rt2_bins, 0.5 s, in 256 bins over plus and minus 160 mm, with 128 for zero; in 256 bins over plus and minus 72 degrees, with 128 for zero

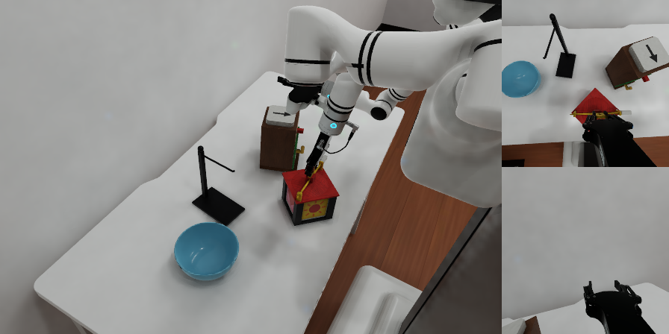R 518 -321 183, 100 -4 -4, -4 -98 -18, 62. L 274 3 148, 18 1 -98, 0 -100 -1, 26. Camera 53 686 799, 37 -63 -68, -85 -52 1

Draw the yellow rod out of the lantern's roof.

0 128 128 128 128 128 128 0 128 128 128 128 128 129 76
